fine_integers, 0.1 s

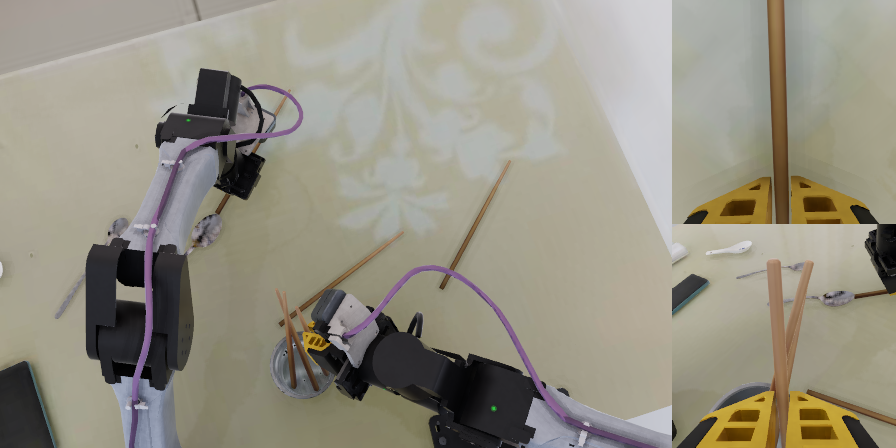R 161 1 166, 53 71 -47, 74 -66 -16, 4. L 438 67 13, 14 -12 -98, -63 -77 1, 5. Camera 51 -4 1060, 26 -5 -96, -20 -98 0
16076,111,16631,-21508,-8399,-11765,364,43822,6747,1342,28859,-10304,2591,515

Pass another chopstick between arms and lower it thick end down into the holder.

16520,610,17007,-20824,-8294,-12377,0,44437,6198,1624,28869,-10302,2471,49
